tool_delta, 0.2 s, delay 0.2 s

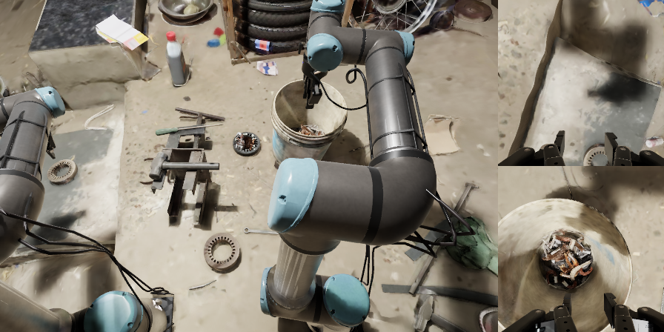R 177 674 700, -1 100 0, 7 0 -100, 43. L -679 779 560, 0 100 -1, -89 0 -46, 51. Camera 1004, -1 83 56, 100 2 0

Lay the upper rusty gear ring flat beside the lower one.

R500500500500500500499 L647397487500500506499
